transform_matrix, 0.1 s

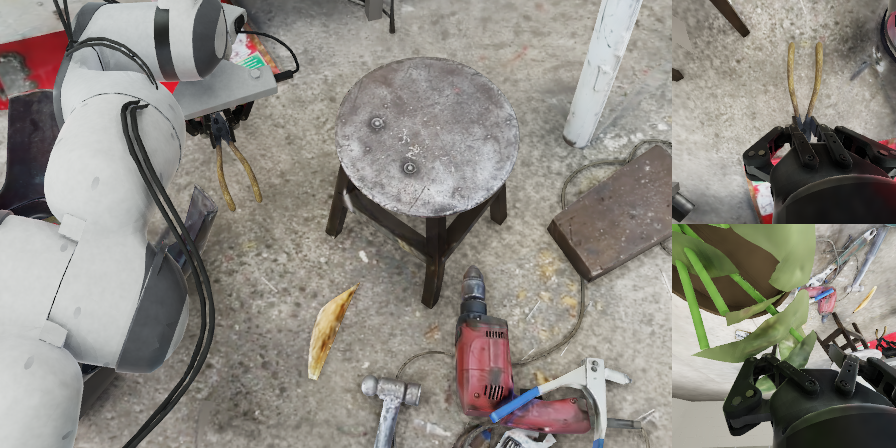R 346 -355 396, 47 3 -88, -1 100 3, 88. L 713 301 74, -16 -10 -98, -56 83 1, 28. Camera 124 -22 1102, 42 10 -90, 23 -97 0
right matrix: -0.883 -0.013 0.469 0.346 0.003 0.999 0.034 -0.355 -0.469 0.032 -0.882 0.396; gripper: 0.088
left matrix: -0.815 -0.556 -0.163 0.713 -0.548 0.831 -0.096 0.301 0.189 0.011 -0.982 0.074; gripper: 0.028

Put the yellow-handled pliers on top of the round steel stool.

left matrix: -0.817 -0.555 -0.155 0.716 -0.547 0.832 -0.098 0.301 0.183 0.005 -0.983 0.073; gripper: 0.000
